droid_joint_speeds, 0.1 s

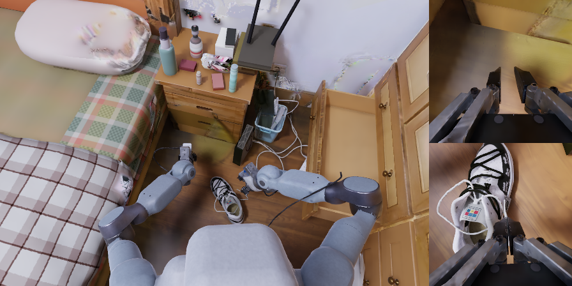R joints 3 47 -79 87 91 -36 9, 434 -132 140, 11 26 -96, 63 -77 -14, 3. L joints 23 -65 37 -65 -76 19 -36, 659 133 150, 67 -3 -74, -4 -100 0, 19. Camera 27 38 1448, 47 -3 -88, -5 -100 1

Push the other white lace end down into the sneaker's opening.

[0.41, 0.07, -0.57, 0.08, 0.50, 0.23, 0.05, 1.00, 0.00, 0.00, 0.00, 0.00, 0.00, 0.00, 0.00, 0.80]
